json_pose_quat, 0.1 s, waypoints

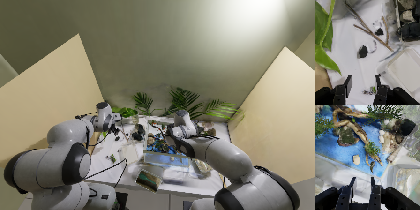R 375 -148 196, -10 -9 -99, 42 -91 4, 31. L 441 377 171, 3 3 -100, -24 -97 -4, 47. Camera -73 -5 1109, 68 4 -73, 10 -99 3
{"right": {"position": [0.375, -0.148, 0.196], "rotation": [0.033, 0.974, 0.214, -0.061], "gripper": 0.031}, "left": {"position": [0.441, 0.377, 0.171], "rotation": [0.017, -0.992, 0.124, -0.012], "gripper": 0.047}}

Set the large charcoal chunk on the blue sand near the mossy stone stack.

{"right": {"position": [0.360, -0.174, 0.237], "rotation": [0.018, 0.984, 0.169, -0.048], "gripper": 0.032}, "left": {"position": [0.465, 0.384, 0.130], "rotation": [0.019, -0.989, 0.148, 0.003], "gripper": 0.048}}
